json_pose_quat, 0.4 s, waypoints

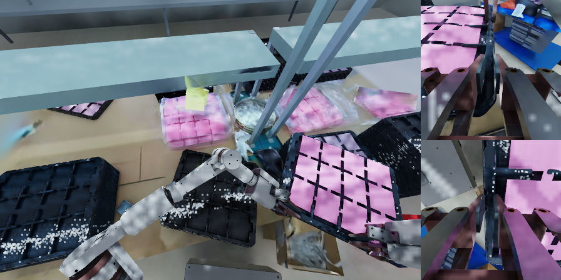R 467 -265 252, -1 -1 -100, 94 -35 -1, 12. L 530 -99 249, -32 -82 -47, -93 36 1, 12. Base. Camera 453 183 772, 52 2 -85, 9 -100 3
{"right": {"position": [0.467, -0.265, 0.252], "rotation": [0.000, -0.823, -0.569, 0.006], "gripper": 0.012}, "left": {"position": [0.530, -0.099, 0.249], "rotation": [0.426, 0.487, -0.706, 0.289], "gripper": 0.012}, "base": [0.000, 0.000, 0.000]}

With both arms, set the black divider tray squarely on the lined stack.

{"right": {"position": [0.469, -0.272, 0.256], "rotation": [-0.001, -0.822, -0.569, 0.004], "gripper": 0.000}, "left": {"position": [0.530, -0.107, 0.255], "rotation": [0.426, 0.485, -0.706, 0.292], "gripper": 0.000}, "base": [0.000, 0.000, -0.006]}
